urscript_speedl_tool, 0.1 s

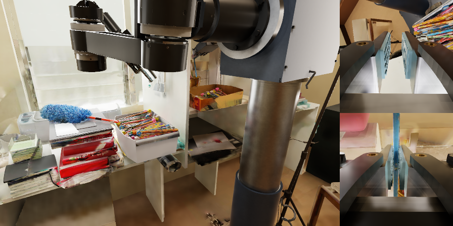R 149 58 1223, -35 39 85, 92 0 38, 5. L -76 122 821, 62 77 -15, -78 63 1, 13. Camera 517, 0 33 95, 100 0 0

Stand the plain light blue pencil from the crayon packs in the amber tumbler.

speedl(in_tool([0.112, 0.143, 0.178, -0.02, 0.50, 0.01]), a=5) # right
rq_move(250) # right
speedl(in_tool([0.000, 0.000, 0.000, 0.00, 0.00, 0.00]), a=5) # left
rq_move(215) # left
